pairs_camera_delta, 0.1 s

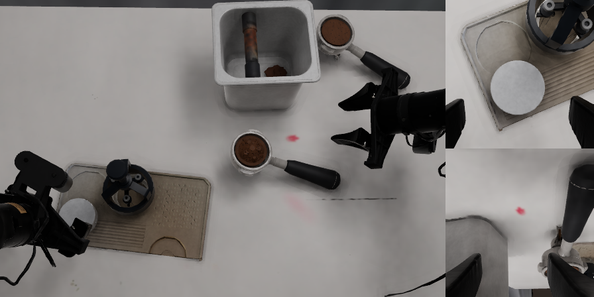R 200 -42 862, -64 8 76, -26 91 -32, 54. L -255 106 822, 16 4 99, 88 44 -16, 86. Camera 899, 0 -35 -94

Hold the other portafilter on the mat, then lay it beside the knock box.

R: position x=-15 y=+28 z=-16 rotation rx=+0.9 ry=-3.2 rz=-0.2 grip=+1 | L: position x=+0 y=+0 z=+0 grip=+1
